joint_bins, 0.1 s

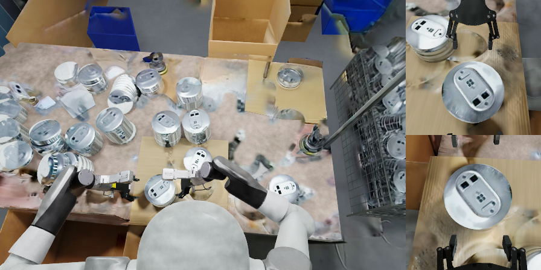R joints 39 22 -58 -102 0 55 56, 326 91 122, -1 58 -81, 100 2 0, 69. L joints -1 74 18 -102 -19 9 -67, 315 279 120, 5 -58 -81, -100 -7 -1, 69. Camera 70 -24 1214, 41 1 -91, 0 -100 -1

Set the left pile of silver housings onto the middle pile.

129 127 126 130 128 127 128 255 126 127 130 129 130 128 126 255
